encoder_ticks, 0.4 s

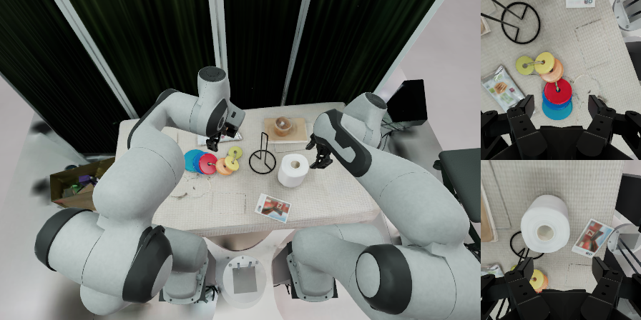R joints 4 -35 -13 -158 12 120 28, 331 -241 261, -2 32 -95, -100 -6 1, 72. L joints -13 -25 -8 -143 -3 118 49, 379 100 308, 0 2 -100, -92 39 1, 68. Camera -126 29 1130, 46 -1 -89, -1 -100 0
2090,1655,1895,252,2189,3408,2368,72,1895,1762,1956,424,2016,3386,2606,68

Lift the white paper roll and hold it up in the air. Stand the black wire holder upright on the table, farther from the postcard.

2129,1720,1823,242,2267,3436,2256,71,1860,1865,1927,510,2008,3404,2646,67
